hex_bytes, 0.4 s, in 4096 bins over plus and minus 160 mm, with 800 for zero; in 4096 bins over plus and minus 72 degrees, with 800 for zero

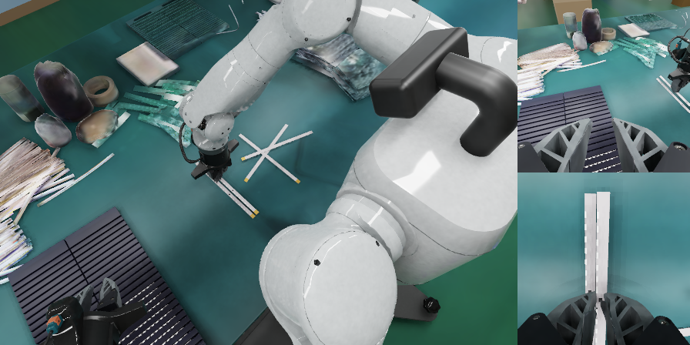R -106 778 449, 0 100 0, 71 0 70, 9. L -258 543 107, -32 58 74, 92 0 40, 19. Camera 798, 0 86 51, 100 0 0

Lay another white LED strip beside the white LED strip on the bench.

807800832800800800FFF800800800800800800C5E
